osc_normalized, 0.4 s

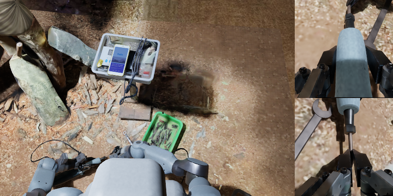R 317 213 20, 6 65 -76, 81 41 42, 5. L 275 298 20, 22 -75 -62, -85 -46 26, 38. Camera 5 -46 1545, 42 2 -91, 2 -100 -1

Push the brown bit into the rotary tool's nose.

[-0.027, 0.051, 0.003, 0.002, -0.001, 0.004, 1.00, 0.000, 0.000, 0.000, 0.000, 0.000, 0.000, 0.61]
